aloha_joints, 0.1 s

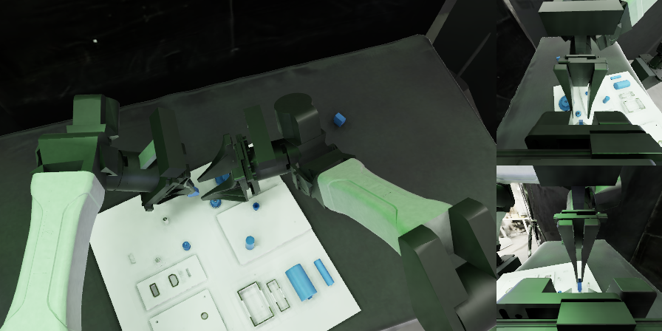R joints 10 118 76 14 -73 -27, 440 -15 111, 9 99 -14, 100 -9 -1, 32. L joints -16 133 128 -71 51 72, 442 16 127, -6 -79 -62, -100 7 -1, 6. Camera 166 9 772, 40 -15 -90, -32 -95 1
[-0.272, 2.321, 2.237, -1.237, 0.882, 1.253, 0.08, 0.169, 2.065, 1.319, 0.249, -1.276, -0.475, 0.43]

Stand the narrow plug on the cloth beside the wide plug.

[-0.272, 2.321, 2.237, -1.237, 0.882, 1.253, 0.03, 0.186, 2.084, 1.341, 0.245, -1.276, -0.475, 0.43]
